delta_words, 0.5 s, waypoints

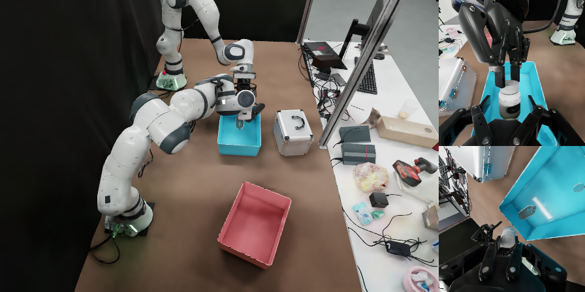R 128 935 1047, 6 70 71, -69 54 -48, 38. L 131 975 1078, -5 71 -70, -100 0 8, 88. Camera 1180, 0 78 62, 100 0 0

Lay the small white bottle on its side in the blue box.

R near 1 tipaway 0 close 38 L left 3 up 2 away 1 tipaway 0
